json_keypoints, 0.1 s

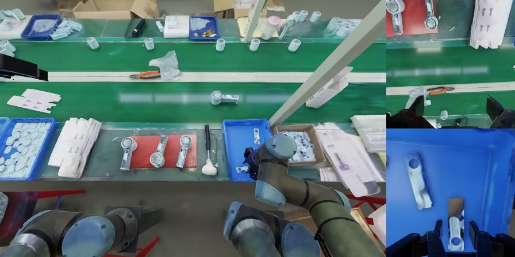R 260 -247 33, 0 0 -100, -99 -17 0, 42. L 379 417 475, 49 -1 -87, 4 100 1, 88. Camera 108 4 760, 43 1 -90, 3 -100 0
{"right": {"points": [259.5, -247.4, 152.8, 290.4, -242.1, 33.0, 229.5, -252.5, 32.7]}, "left": {"points": [320.4, 418.3, 579.4, 380.8, 470.5, 474.9, 376.7, 363.0, 474.2]}}

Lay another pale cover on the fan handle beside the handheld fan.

{"right": {"points": [258.8, -247.5, 148.0, 289.3, -242.2, 28.0, 228.5, -252.5, 28.0]}, "left": {"points": [320.3, 418.3, 579.7, 380.6, 470.5, 475.2, 376.5, 363.0, 474.5]}}
